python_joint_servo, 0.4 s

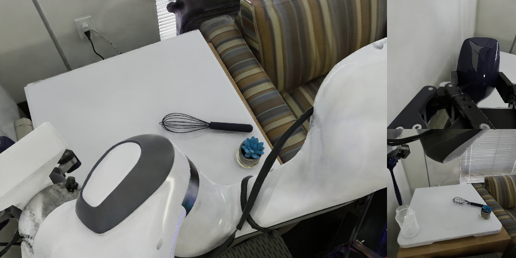R joints 24 39 15 -80 -87 138 -76, 764 418 388, 87 -11 -48, -17 -98 -8, 53. Camera 428 435 875, 26 -40 -88, -84 -54 0
arm.servo_j([0.411, 0.686, 0.270, -1.390, -1.517, 2.409, -1.334])
arm.gripper.move(0.053)

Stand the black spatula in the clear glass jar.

arm.servo_j([0.427, 0.718, 0.252, -1.402, -1.565, 2.413, -1.267])
arm.gripper.move(0.013)
